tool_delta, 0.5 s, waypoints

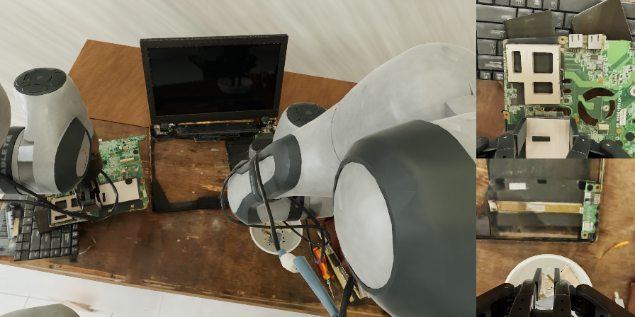R 144 807 382, 0 100 0, 99 0 13, 19. L -248 768 395, -1 100 1, -25 -1 97, 53. Camera 845, 6 83 55, 100 -8 0

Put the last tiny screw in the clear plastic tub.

R495500476500500500499 L430501500500500499461
